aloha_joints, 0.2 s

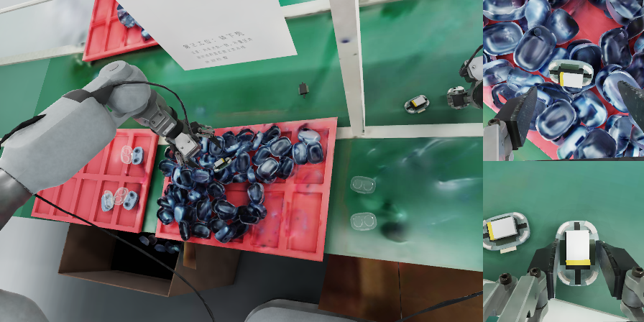R joints 50 60 -142 58 133 -20 -23, 704 -394 42, 44 12 -89, 25 -97 0, 36. L joints 117 66 -60 -73 -52 -25 70, 515 198 148, -16 -16 -97, -76 65 2, 71. Camera 304 -200 861, 25 38 -89, 11 -93 -36
[2.045, 1.143, -1.046, -1.270, -0.916, -0.433, 1.228, 0.71, 0.869, 1.045, -2.477, 1.009, 2.329, -0.352, -0.399, 0.36]

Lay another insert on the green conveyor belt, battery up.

[2.045, 1.143, -1.046, -1.270, -0.916, -0.433, 1.228, 0.71, 0.853, 1.050, -2.473, 0.994, 2.332, -0.353, -0.400, 0.25]
